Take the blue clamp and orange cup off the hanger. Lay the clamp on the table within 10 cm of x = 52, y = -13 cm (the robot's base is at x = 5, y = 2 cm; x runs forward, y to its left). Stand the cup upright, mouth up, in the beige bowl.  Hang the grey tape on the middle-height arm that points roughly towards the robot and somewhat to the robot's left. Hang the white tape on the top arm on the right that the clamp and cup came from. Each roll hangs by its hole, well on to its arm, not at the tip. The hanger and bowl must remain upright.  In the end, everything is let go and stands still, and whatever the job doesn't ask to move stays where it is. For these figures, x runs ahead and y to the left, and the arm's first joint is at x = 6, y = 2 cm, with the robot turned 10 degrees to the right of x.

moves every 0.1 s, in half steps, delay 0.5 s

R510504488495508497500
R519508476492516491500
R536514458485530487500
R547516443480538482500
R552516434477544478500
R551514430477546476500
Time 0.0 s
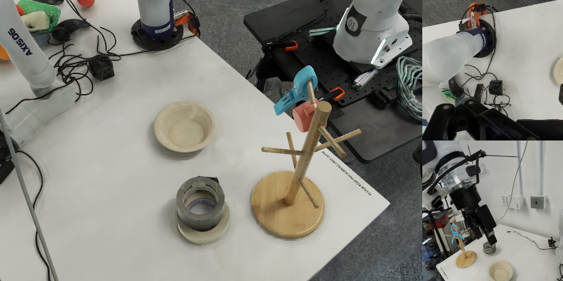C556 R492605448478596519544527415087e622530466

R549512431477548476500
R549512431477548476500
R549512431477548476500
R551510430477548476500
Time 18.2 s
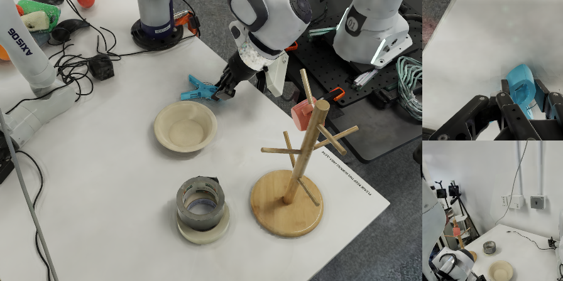C556 R503704426452587510478500402037e555543457

R492496500
R494496499
R494498499
R496498499
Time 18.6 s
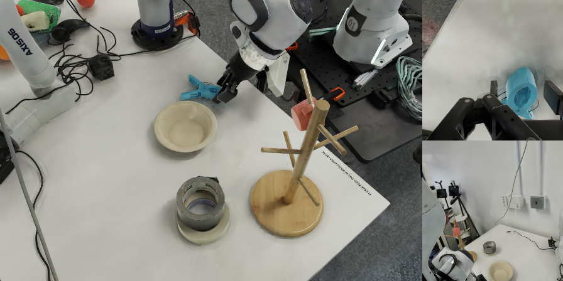C556 R504704427452587511478500403057e555543457

hold
R503474495
R509448494502500502500
R530420467510494510500
R554398444518490517500
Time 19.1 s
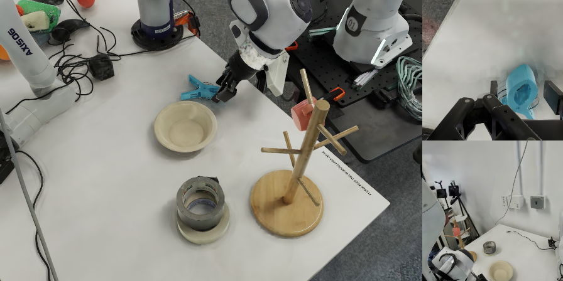C556 R503704427452587511477500403057e556543457

R576390421526486525500
R582388414531486532500
R585392417534484536500
R582394422536482535500
R579396427534480534500
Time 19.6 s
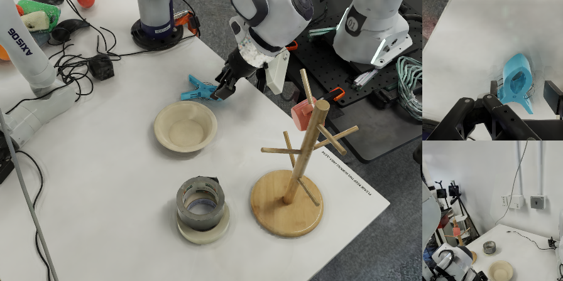C556 R503698425451586513477501403057e561540455

R574398425531478532500
R572398426528474529500
R574398425526470527500
R575396427523466524491
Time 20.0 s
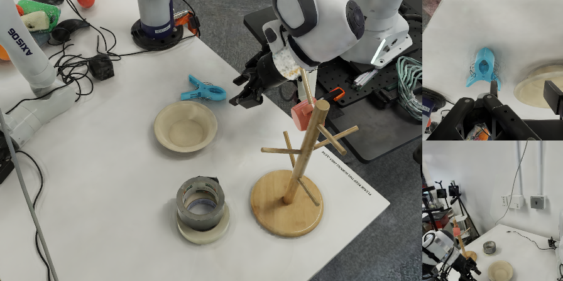C556 R515684409440577520482512402057e580532445

R577394427521462522491
R577390429518458519487
R578386431516454519494
R576384431515450515488
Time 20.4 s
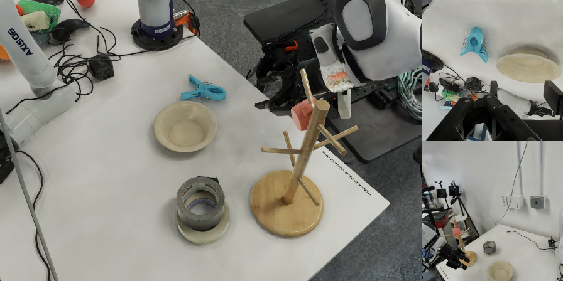C556 R529668394426563524491525404057e602529442

R574386432513448514493
R560394436510446508493
R549402439507444503500
R521422453504448497500
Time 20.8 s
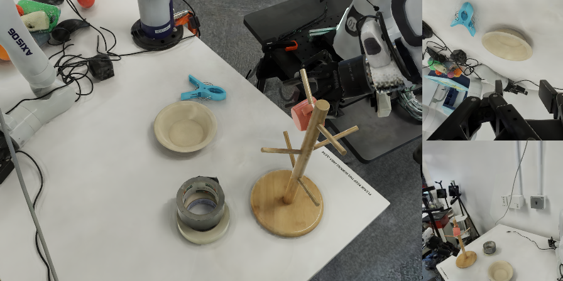C556 R541654382418555514507534406042e620530450

R499438465500450492500
R485458477500456492500
R480472484500462492500
R490488492501474496500
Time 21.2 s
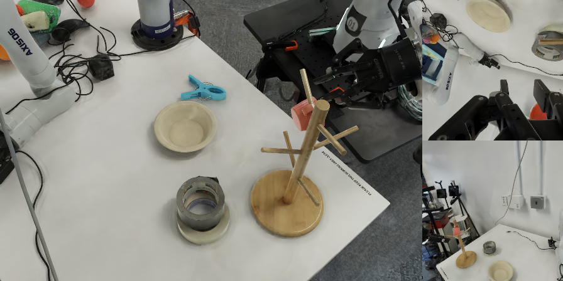C556 R552638371414551495529540413034e634533464

R497498496502484498500
R502504498502490500500
R504506497502492502500
R502506498504492501500
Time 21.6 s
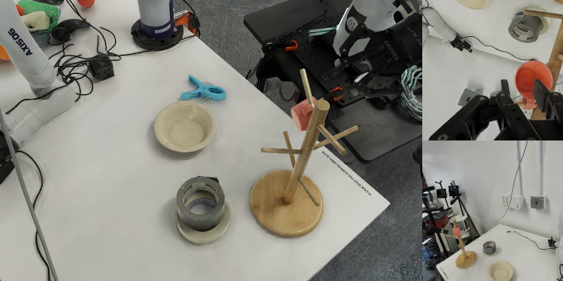C556 R551629366420554476548537421034e638536475

R502506498504494501500
R500504500
hold
hold
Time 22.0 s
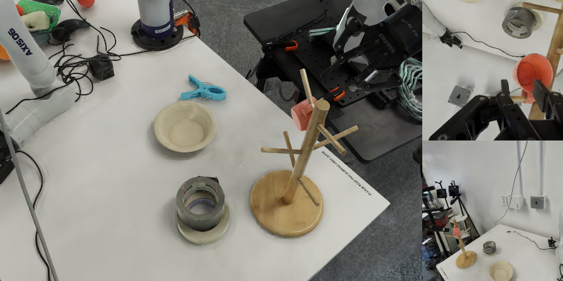C556 R550628365421555472552536423034e638537478

hold
hold
hold
R488512492
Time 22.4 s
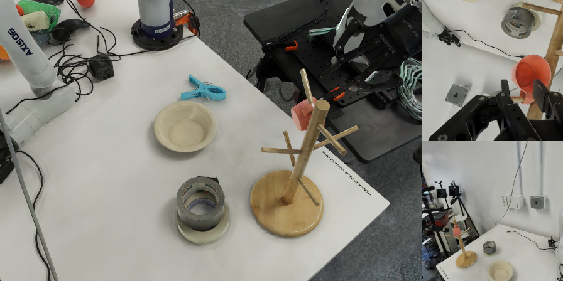C556 R550629365422555471554537424034e638537478

R475520487500500498500
R464528483
R461532479497502495500
R468528474497502495500
R480520471497502495500
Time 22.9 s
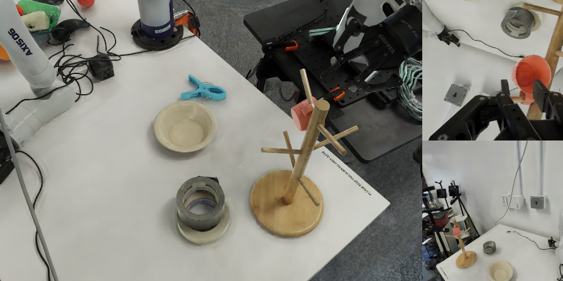C556 R550629365422555471554538425034e638537477

R484516471495504495500
R486512472495504497500
R486512474495504497500
R485514475495502497500
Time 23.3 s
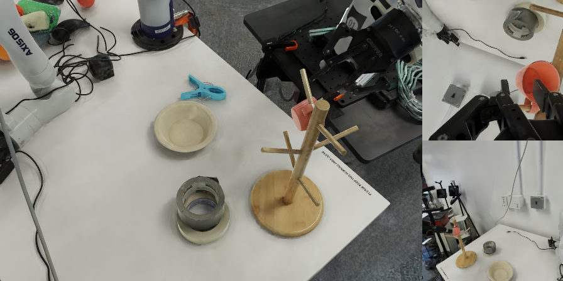C556 R546632366422555471555539426034e638536472

R485514475495502497500
R485512475495502497500
R491510475495504497500
R495506476495504497500
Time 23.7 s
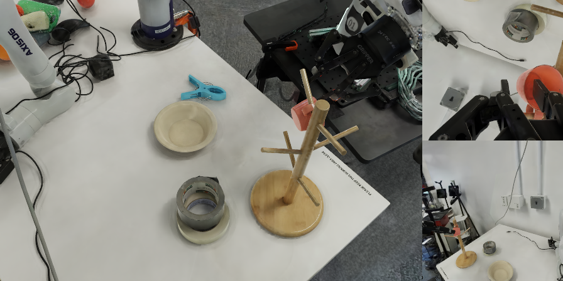C556 R543634364423556471556539426034e635534467

R498502480493504497500
R498500482494504499500
R497500484494504499500
R497500484496502499500
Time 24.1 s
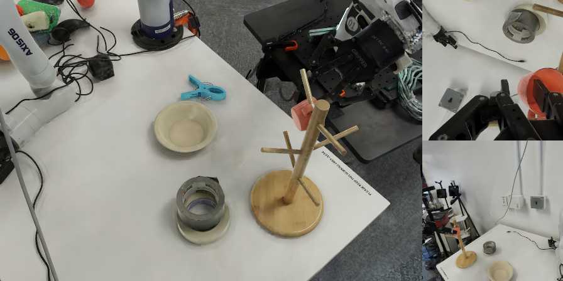C556 R541636363423557471556539427034e633533464

R497500486
R496500491
R499502494
hold
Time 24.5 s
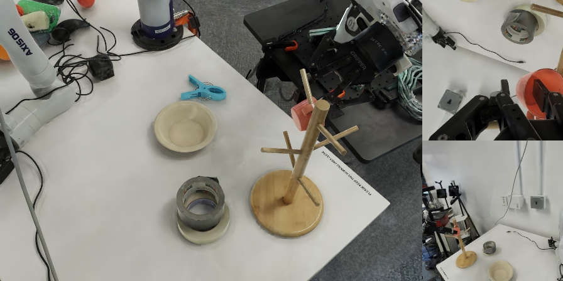C556 R541636363423557471556538426034e632532463

hold
hold
hold
R498496502
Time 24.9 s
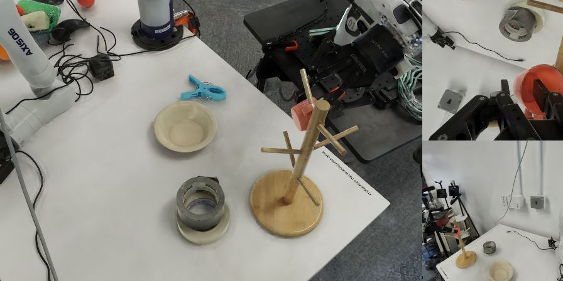C556 R540636361423557470556536425034e631532461

R498496502
R498496502
R498496502
R498496502
R498498502
R498498502500500502466
R498498502500500502466
R500498502500500500468
R500498502498500500478
R500498502498500500487
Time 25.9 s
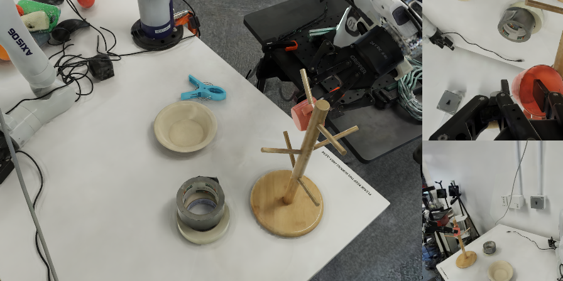C556 R540636360424557470556536425034e630532461

R502498502498500500494
R502500502498502500494
R502500502500502500494
hold
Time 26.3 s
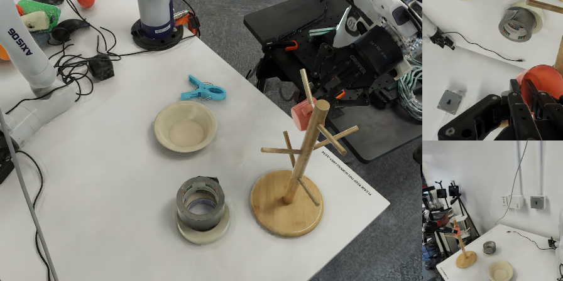C556 R540636361423557471556536425009e630532461

hold
hold
hold
R501494506
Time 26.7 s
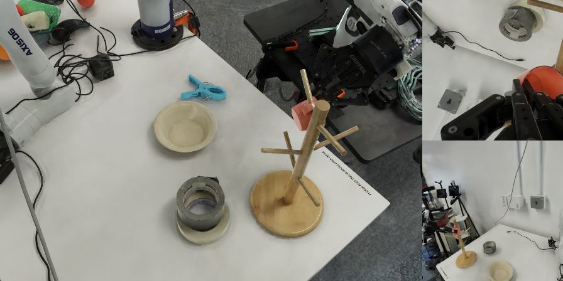C556 R540636361423557470556536425005e631532461

R502488510
R500484520501508504494
R499482533501512506494
R497482544502516508494
R498482549502518508494
R496482552502520510494
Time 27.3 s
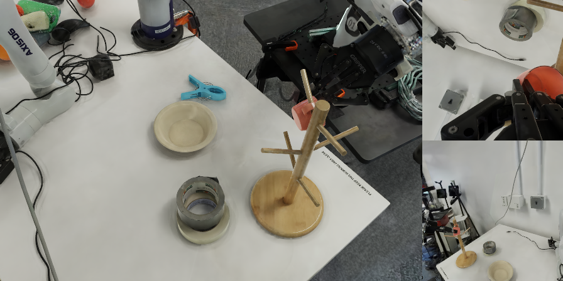C556 R540635361423557471555535424005e631532462

R498482551502520510494
R498482549502518510494
R498482547504518509494
R499488535503512505494
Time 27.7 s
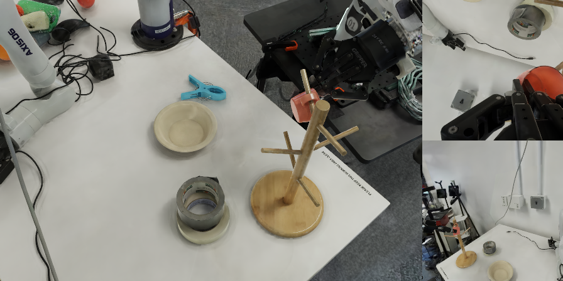C556 R540633364420554476548536420005e634533464

R500488531503510505494
R500490529505510505494
R500492529505510505494e500502518
R500494520505508503494e495500515
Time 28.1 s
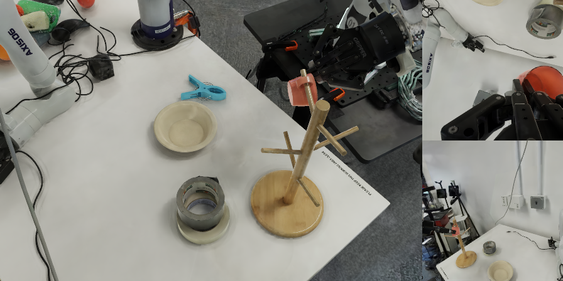C556 R539630372414550486535537414005e638535469

R502496518504506501494
R502496518502506500494
R500496520502508500494
R500496520502508502494
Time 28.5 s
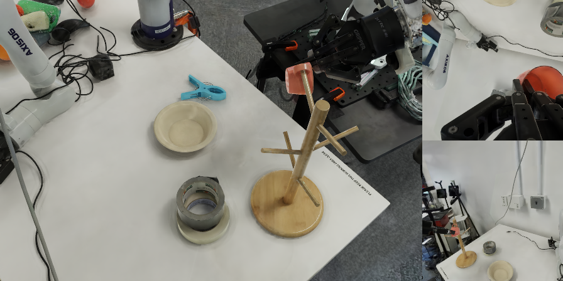C556 R538629376412547492528537412005e640537471

R499496516502506502494
R502500510
R503502505
R505504503
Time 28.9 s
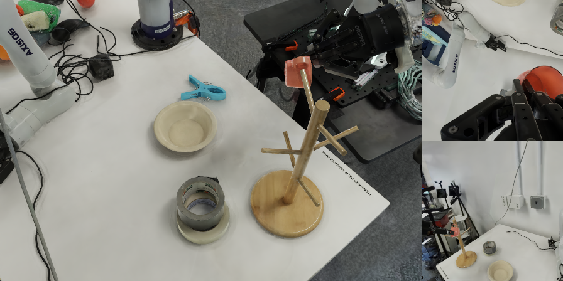C556 R538627379411545497523538410005e640537473

R504504501
R504504501
R504502501
hold
